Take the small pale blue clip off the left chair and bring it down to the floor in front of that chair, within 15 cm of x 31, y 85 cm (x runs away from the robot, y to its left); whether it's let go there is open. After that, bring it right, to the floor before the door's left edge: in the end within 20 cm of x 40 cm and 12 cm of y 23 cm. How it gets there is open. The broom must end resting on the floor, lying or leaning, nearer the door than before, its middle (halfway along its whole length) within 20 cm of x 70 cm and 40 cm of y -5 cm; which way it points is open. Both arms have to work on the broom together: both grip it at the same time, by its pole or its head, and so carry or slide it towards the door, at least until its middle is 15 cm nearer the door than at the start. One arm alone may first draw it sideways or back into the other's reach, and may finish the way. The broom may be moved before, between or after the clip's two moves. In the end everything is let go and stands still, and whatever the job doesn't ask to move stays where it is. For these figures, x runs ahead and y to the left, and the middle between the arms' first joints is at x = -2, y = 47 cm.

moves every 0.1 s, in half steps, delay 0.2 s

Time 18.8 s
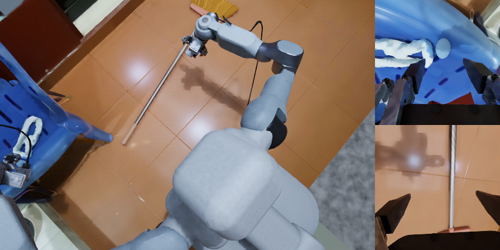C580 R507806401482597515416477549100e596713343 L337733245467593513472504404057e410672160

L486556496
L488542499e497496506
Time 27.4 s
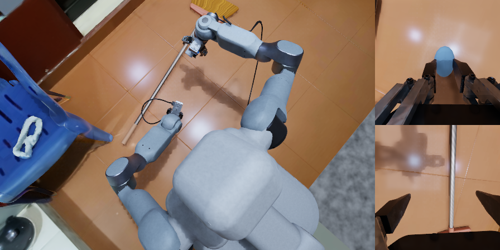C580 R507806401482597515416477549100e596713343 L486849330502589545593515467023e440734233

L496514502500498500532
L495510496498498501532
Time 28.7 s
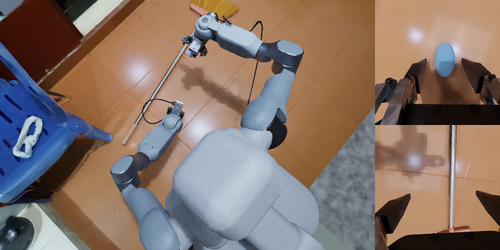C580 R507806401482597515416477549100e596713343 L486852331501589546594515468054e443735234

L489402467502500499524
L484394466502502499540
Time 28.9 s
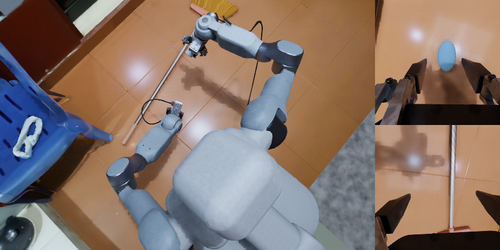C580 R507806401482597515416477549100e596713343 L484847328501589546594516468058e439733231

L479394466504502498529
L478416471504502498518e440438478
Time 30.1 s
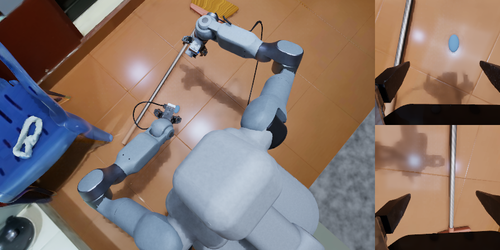C580 R507806401482597515416477549100e596713343 L477821319501588547594516468101e421719222

hold
hold
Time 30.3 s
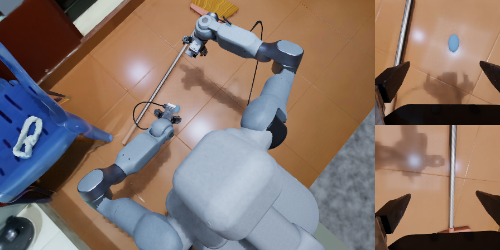C580 R507806401482597515416477549100e596713343 L477821319501588547594516468101e421719222

hold
hold
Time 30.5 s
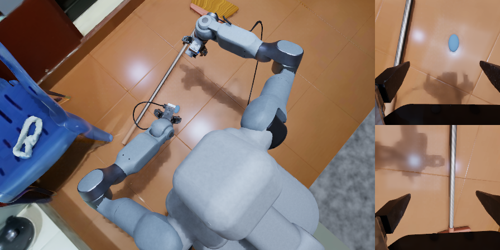C580 R507806401482597515416477549100e596713343 L477821319501588547594516468101e421719222

hold
hold
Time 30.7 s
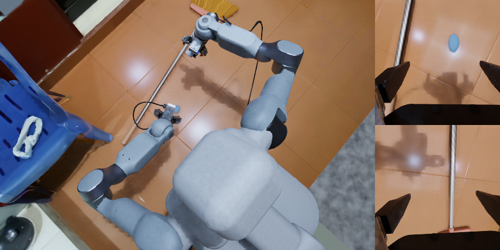C580 R507806401482597515416477549100e596713343 L477821319501588547594516468101e421719222

hold
hold
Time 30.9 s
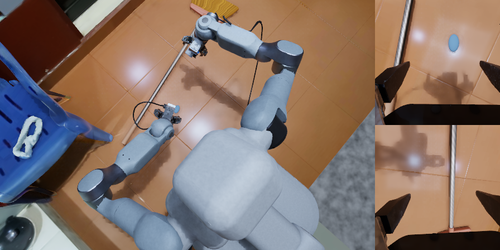C580 R507806401482597515416477549100e596713343 L477821319501588547594516468101e421719222

hold
hold
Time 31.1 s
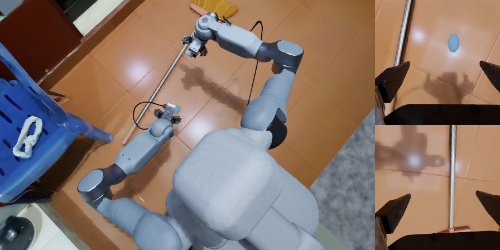C580 R507806401482597515416477549100e596713343 L477821319501588547594516468101e421719222

done
